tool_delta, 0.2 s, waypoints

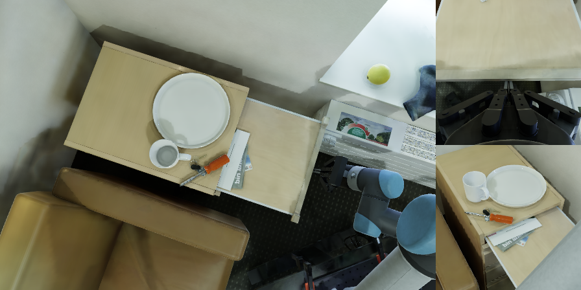R 338 1327 62, -50 85 16, 32 1 95, 1. Camera 1310, -1 99 12, 100 1 0

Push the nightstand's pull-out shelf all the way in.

R538500523500500500499
